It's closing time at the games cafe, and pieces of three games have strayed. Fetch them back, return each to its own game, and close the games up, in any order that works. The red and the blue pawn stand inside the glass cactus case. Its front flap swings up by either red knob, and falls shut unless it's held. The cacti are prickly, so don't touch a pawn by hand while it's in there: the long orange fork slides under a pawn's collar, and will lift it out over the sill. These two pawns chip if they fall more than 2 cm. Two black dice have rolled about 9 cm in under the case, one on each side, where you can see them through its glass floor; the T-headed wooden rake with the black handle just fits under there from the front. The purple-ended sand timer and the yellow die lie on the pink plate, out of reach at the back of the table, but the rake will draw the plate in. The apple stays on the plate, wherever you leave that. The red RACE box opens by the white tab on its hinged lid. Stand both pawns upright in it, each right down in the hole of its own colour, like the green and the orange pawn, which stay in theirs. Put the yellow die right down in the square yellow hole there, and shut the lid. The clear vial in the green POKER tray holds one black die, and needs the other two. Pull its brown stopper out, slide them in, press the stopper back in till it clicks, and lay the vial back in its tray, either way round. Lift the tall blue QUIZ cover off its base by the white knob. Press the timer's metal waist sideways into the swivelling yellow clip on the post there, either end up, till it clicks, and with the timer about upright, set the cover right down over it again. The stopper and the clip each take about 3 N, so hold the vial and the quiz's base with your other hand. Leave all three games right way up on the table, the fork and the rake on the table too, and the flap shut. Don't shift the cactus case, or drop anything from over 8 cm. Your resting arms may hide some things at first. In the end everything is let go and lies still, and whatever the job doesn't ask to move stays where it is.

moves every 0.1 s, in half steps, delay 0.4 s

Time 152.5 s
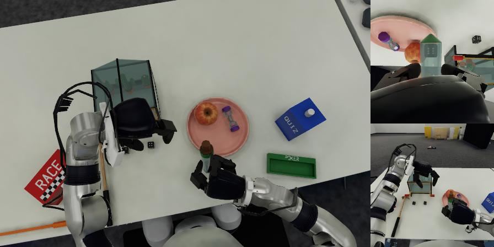C574 R514660270474559577405500468033e582645225 L481633277524592470596483523047e451624238

R479480502512484501490
R480480503510486503490e496486522
R486482502508492503490e498486516
R492482501505496506490
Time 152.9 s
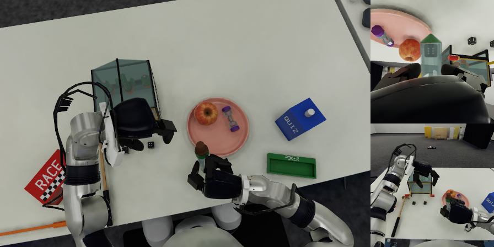C574 R512660270471557577408505461033e581645228 L481633277524592470596483523047e451624238

R493482502504498508490
R495478504504498508490
R495480504505498506490
R495480504505498506490
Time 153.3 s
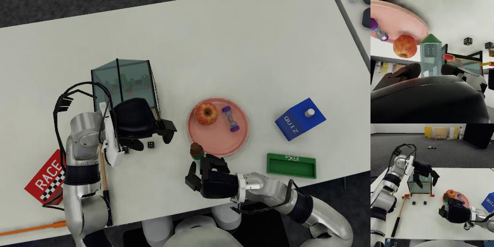C574 R510660270468555577411509456033e580643231 L481633277524592470596483523047e451624238

R495482504505498506490
R496486502504498505490
R497492500
R498496499
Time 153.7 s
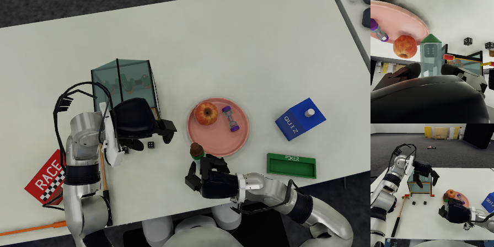C574 R510659270468555577410509456033e580643231 L481633277524592470596483523047e451624238

hold
hold
hold
hold
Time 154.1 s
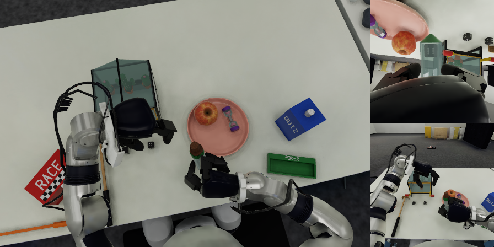C574 R509657270466553578411507456033e580643231 L481633277524592470596483523047e451624238

L529500504
L558500508
L573502509
L577506510
L574510510
L566512509499498502500
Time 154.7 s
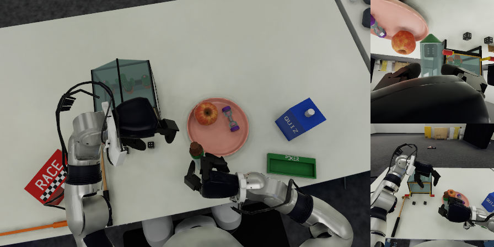C574 R509657270465552578411507456033e580643231 L484633277525592470596482523047e452625239

L544510508
L528518503
L517526497
L514530495
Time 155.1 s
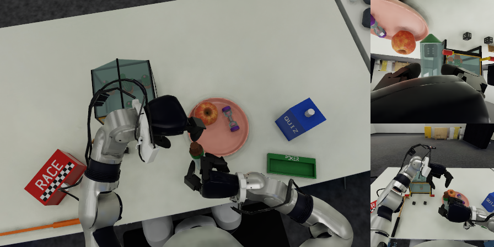C574 R509657270465552578411507456033e580643231 L498634278524592469596482522047e457625241

L512526494
L510520497
L508518496
L505518496
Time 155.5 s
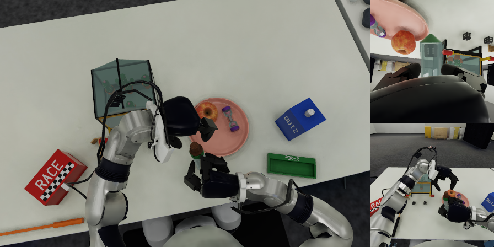C574 R509657270465552578411507456033e580643231 L503637278524592469596482523047e459627242

L504520495
L504518495
L502514497
L500508500
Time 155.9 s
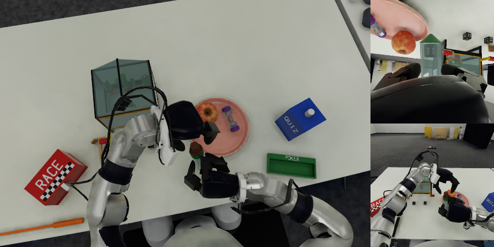C574 R509657270465552578411507456033e580643231 L505640277524592469596483523047e459629241

L497504500
L497504500
L497504500
hold
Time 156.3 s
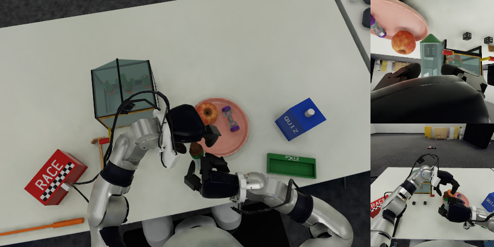C574 R509657270465552578411507456033e580643231 L506643277524592469596483523047e458631241

hold
hold
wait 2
L500500500500500500460
L500500500500500500460
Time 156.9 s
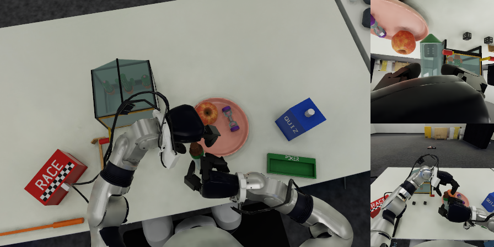C574 R509657270465552578411507456033e580643231 L505643277524592469596483523047e458631241

L500500500500500500467
L503498500500500497485
L503498500500500497485
L503498500500500500486
hold
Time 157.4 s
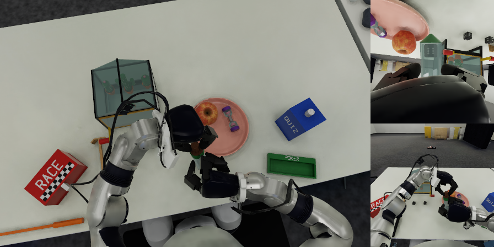C574 R509657270466552578410507456033e580643231 L505644277524592470596483524019e458632241

hold
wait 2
L499492502
L498484503
L493468510
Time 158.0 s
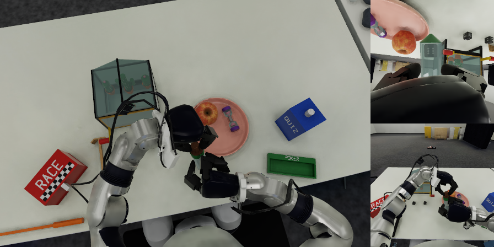C574 R509657270466552578410507456033e580643231 L505643277524592469596483524019e458631241

L489454514
R501506498 L484454505
L482468491501496498490
L477478481502496504490
L478478479504494505490
L479486472504494505490
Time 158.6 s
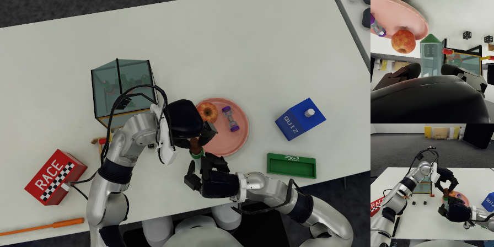C574 R509657270465552578411507455033e580643231 L504637278524592470596483523019e458628241

L477496468504494505490
L476500465504494505490
L476498465504494505490
L473498465504492505490
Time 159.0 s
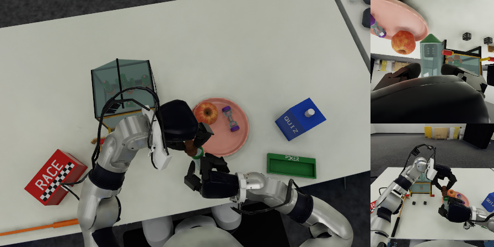C574 R509657270465553578411507455033e580643231 L501634275523593473595484525019e455627240

L473500465504492508490
L458514469507488510490
L445530474511484513490
L444532481511484513490
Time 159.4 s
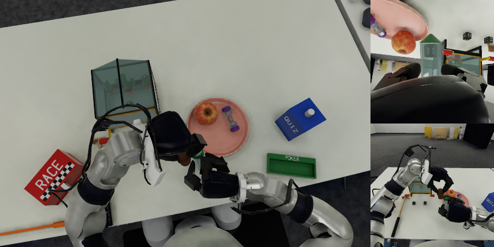C574 R509657270465552578411507456033e580643231 L497633269521595476595486528019e448629235

L464546501513484512490
L481562516513484512490
L487576525513484512490
L487582528512484514490
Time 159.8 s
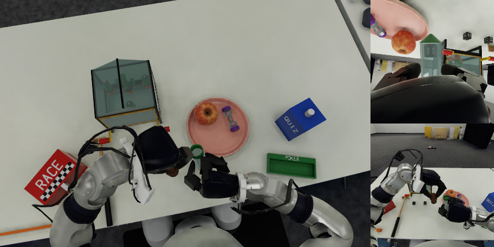C574 R509657270465552578411507456033e580643231 L488638263516597482593491535019e441632228

L489582529512484514490
L490584527511484516490
L490584527509484514490
L488582526509484514490
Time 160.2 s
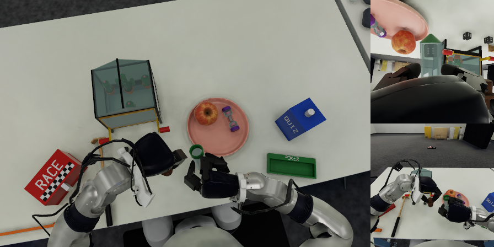C574 R509657270465552578411507456033e580643231 L487648265513599489591493541019e439637224

L488576523508486513490
L487558518507490510490
L489550512504492508490
L491544506502494507490
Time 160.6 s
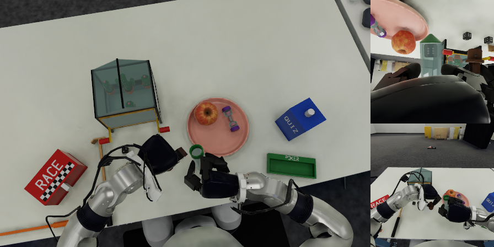C574 R509657270465552578411507456033e580643231 L487662269507600496588495547019e441642222

L493540502501496506490
L492534501501496506490
L492528501
L493522500
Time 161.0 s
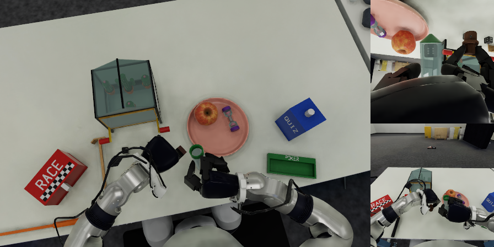C574 R509657270465552578411507456033e580643231 L486671272504600500586497551018e443646220

L493520500
L494522498
L494524498
L494522498
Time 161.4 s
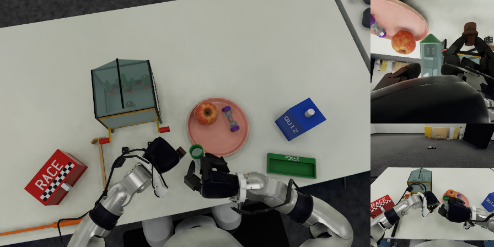C574 R509657270465552578411507456033e580643231 L486676272502600501585498552018e444648220

L494516498
L494512498
L496508499
L497508498
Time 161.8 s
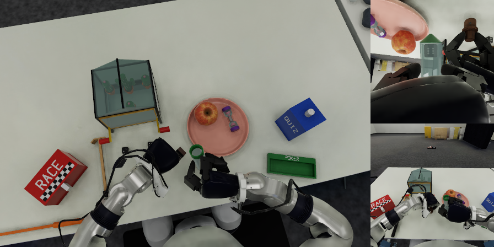C574 R509657270465552578411507456033e580643231 L486679272502600501585498553018e444649219

L495508496
L494506498
L496504499
L496504499
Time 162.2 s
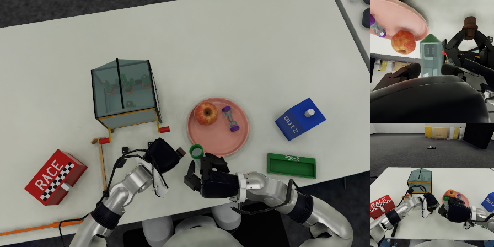C574 R509657270465552578411507456033e580643231 L486679272502600501585498553018e444649219

L497502498
hold
hold
hold
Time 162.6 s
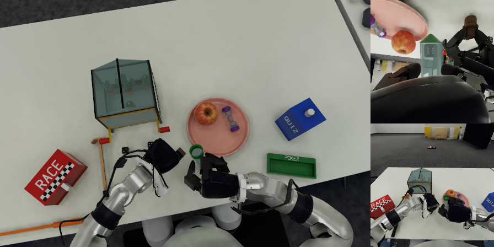C574 R509657270465552578411507456033e580643231 L486680272502600501585498553018e444649219

hold
L500500500500500500528
L499500502500500500528
L499500502500500500520
L499500502500500500514
L500500500500500500510
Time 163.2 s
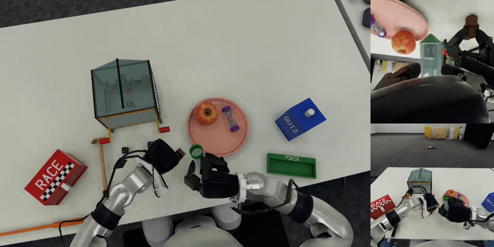C574 R509657270465552578411507456033e580643231 L485680272501600501585499553019e444649219

L500500500500500500508
L500500500500500500506
L502500501500500500505
L500500500500500500505
